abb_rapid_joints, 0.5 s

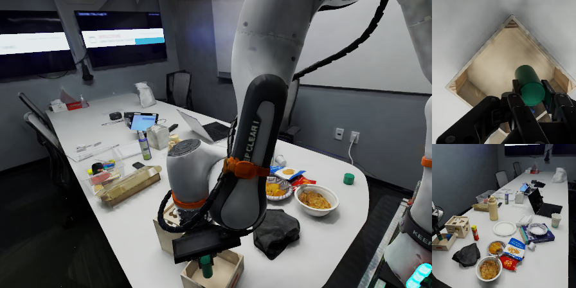R joints 27 27 10 -136 -16 162 79, 373 318 97, -2 0 -100, 47 88 -1, 29. Camera 42 499 615, 71 -56 -43, -65 -76 -10
MoveAbsJ [27.4,27.3,10.2,-136.1,-16.5,162.1,79.1], vmax, fine, tool0;
g_MoveTo 28.8;

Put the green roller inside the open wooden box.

MoveAbsJ [31.4,33.3,5.7,-132.2,-19.0,165.2,82.0], vmax, fine, tool0;
g_MoveTo 0.0;
